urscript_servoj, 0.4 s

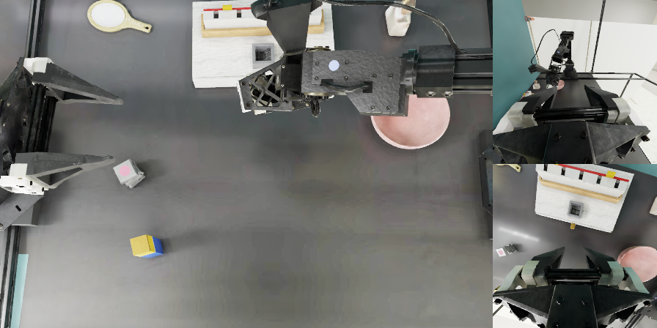R joints -8 14 8 -18 58 75, 120 -32 128, 30 16 -94, 27 -96 -7, 40. L joints -1 -54 68 -2 -13 -1, -5 173 307, -1 -100 -3, -100 1 4, 66. Camera -164 -9 804, 23 4 -97, 3 -100 -4
servoj([-0.1481, 0.2467, 0.1361, -0.3227, 1.0057, 1.3098]) # right
rq_move(99) # right
servoj([-0.0227, -0.9395, 1.1929, -0.0302, -0.2264, -0.0098]) # left
rq_move(0) # left

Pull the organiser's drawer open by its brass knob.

servoj([-0.1443, 0.4415, -0.0862, -0.3863, 1.1707, 1.4904]) # right
rq_move(101) # right
